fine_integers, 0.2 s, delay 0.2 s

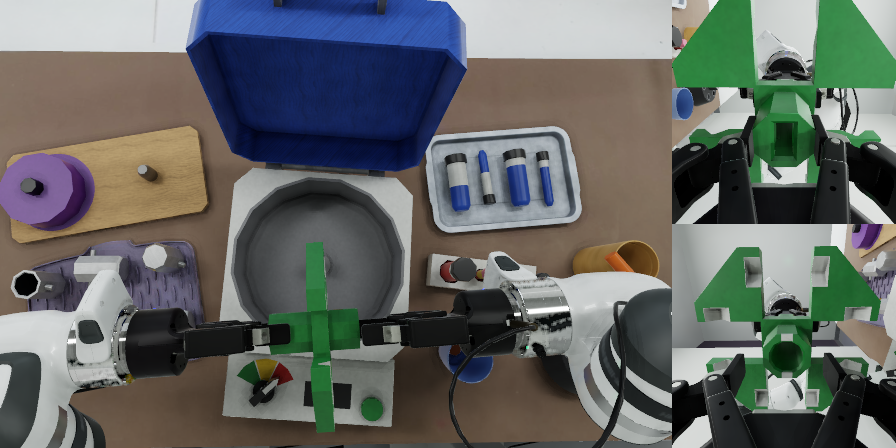R 399 -32 349, -8 100 0, -1 0 -100, 74. L 398 60 346, 7 -100 0, 1 0 100, 45. Camera 444 9 851, 16 -2 -99, 0 -100 2
39908,-3154,34927,-15665,-519,714,7397,39808,5970,34566,15745,623,513,4534

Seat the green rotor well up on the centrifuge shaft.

40085,-1215,34764,-15814,-561,461,7359,39812,5972,34563,15746,624,515,480
